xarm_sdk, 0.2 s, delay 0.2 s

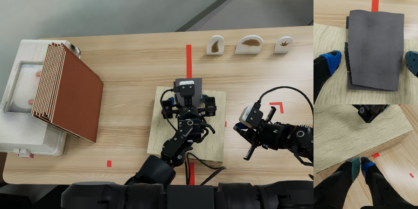R 244 -142 137, 39 63 -67, 85 -53 0, 0. L 361 -4 87, 75 2 -66, 5 -100 2, 94. Camera 1 5 928, 37 10 -92, 2 -99 -11
right.set_servo_cartesian([243.9, -142.4, 137.2, 179.6, -47.7, 58.5])
right.set_gripper_position(0)
left.set_servo_cartesian([360.7, -4.0, 87.3, 178.0, -49.0, 4.3])
left.set_gripper_position(840)

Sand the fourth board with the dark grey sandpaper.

right.set_servo_cartesian([243.1, -142.3, 137.7, 179.6, -47.8, 58.6])
left.set_servo_cartesian([359.2, -5.7, 83.1, 177.3, -48.4, 4.8])
left.set_gripper_position(482)
